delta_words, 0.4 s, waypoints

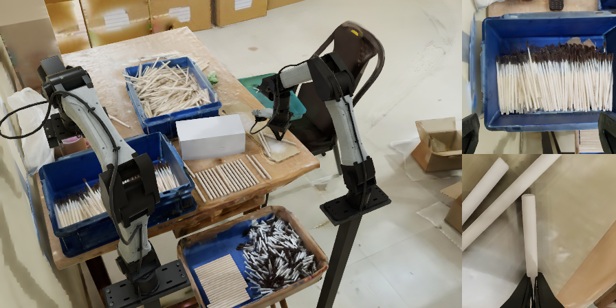R 178 965 1169, 2 100 -1, 46 0 89, 5. L -371 637 775, -21 88 43, 90 0 43, 98. Camera 981, 0 67 74, 100 0 0

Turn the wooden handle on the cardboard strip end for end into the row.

R left 6 up 51 away 8 tipaway 6 cw 4 tipleft 4 close 5
